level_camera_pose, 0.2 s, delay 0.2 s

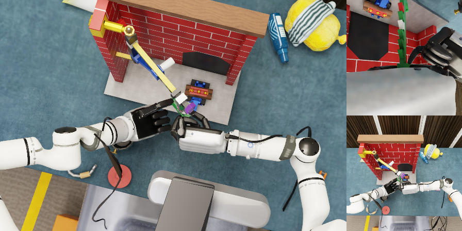R 29 1155 210, -30 49 82, -94 -1 -34, 18, tips -13 80 127, -11 122 133, -17 90 80, -35 89 75, -54 94 72. L 2 1154 244, 74 -31 60, 24 95 21, 17, tips 20 75 128, 23 116 134, 24 86 78, 40 87 71, 58 93 65. Camera 1360, 0 98 18, 100 0 0
R507789302470549582406499466018t500500500i500500500m500500500r500500500l500500500 L500788311574469560524595521017t500500500i500500500m500500500r500500500l500500500

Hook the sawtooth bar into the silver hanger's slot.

R507789303470549582406499466027t500498501i500501500 L500788311574468560524595521000i500501500
